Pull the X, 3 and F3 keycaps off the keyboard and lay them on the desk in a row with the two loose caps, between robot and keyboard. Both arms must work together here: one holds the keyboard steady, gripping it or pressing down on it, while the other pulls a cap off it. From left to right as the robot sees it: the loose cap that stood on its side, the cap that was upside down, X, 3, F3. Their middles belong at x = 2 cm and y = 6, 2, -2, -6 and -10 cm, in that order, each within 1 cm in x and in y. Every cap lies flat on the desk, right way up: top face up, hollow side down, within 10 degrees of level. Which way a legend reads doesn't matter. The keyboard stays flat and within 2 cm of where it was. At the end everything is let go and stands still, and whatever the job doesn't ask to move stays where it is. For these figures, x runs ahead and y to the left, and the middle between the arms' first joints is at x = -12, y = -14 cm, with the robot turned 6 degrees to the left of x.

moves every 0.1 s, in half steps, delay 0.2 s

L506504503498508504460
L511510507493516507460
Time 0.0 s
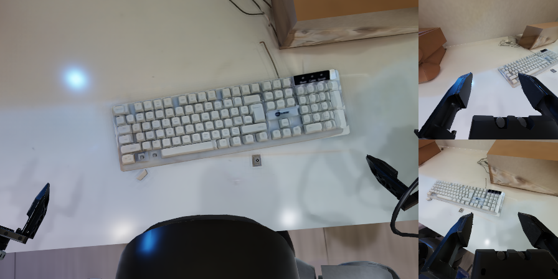C580 R569630271457558569587506549080e575626208 L434634266528526592596499471080e452642199

L521518513486532514473
L526526515481542520491e447460488
L534532520477554525500e434450494
L542534523475560525500
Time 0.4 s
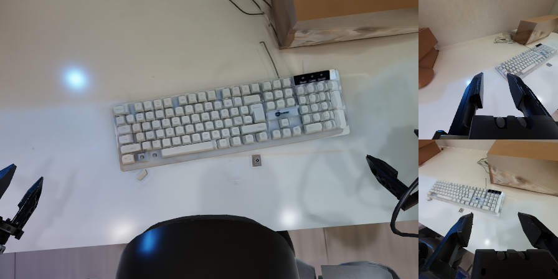C580 R569630271457558569587506549080e575626208 L437636268538532587591503459040e448640199

L545534526475564525500
L542540521473564527500
L538542517472562529500e436438551
L537542512472562529500e441430557
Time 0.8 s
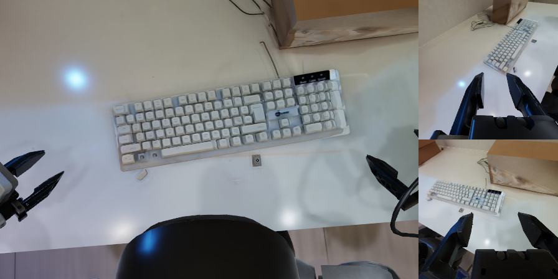C580 R569630271457558569587506549080e575626208 L444642270557550565572508431038e437632201

L539540509473562527500
L539536509475562523500
L538538501486562531500
L533540496500562536500e486456553
